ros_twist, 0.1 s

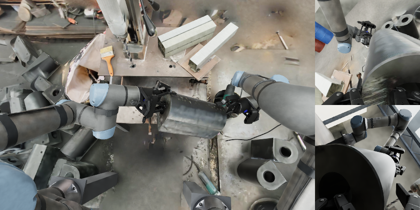R 444 -325 147, -30 93 20, 48 -3 88, 79. L 452 -118 246, 23 -80 -56, -74 24 -63, 49. Camera 213 -112 893, 30 8 -95, 10 -99 -5

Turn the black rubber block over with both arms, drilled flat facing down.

right_twist: {linear: {x: -0.005, y: -0.001, z: 0.004}, angular: {x: -0.13, y: -0.22, z: -0.11}}
right_gripper: {position: 0.082}
left_twist: {linear: {x: 0.000, y: 0.000, z: 0.000}, angular: {x: 0.13, y: -0.01, z: 0.02}}
left_gripper: {position: 0.007}
